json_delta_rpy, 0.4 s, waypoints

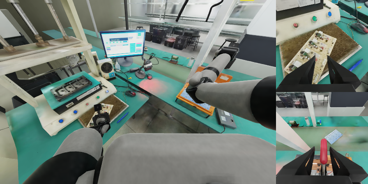R 651 -522 330, 67 -53 -52, -63 -77 -2, 44. L 394 325 46, 74 26 -62, 33 -94 -1, 35. Base. Camera 63 59 640, 70 1 -72, 1 -100 0

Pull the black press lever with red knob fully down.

{"right": {"position": {"x": -1.4, "y": -2.0, "z": 1.1}, "rotation": {"roll": 0.0, "pitch": -0.2, "yaw": -0.3}, "grip": 0.34}, "left": {"position": {"x": 0.2, "y": 0.1, "z": 0.1}, "rotation": {"roll": 0.0, "pitch": -0.1, "yaw": 0.1}, "grip": 0.40}, "base": {"forward": -0.1, "left": 0.1, "turn_left": 0.0}}
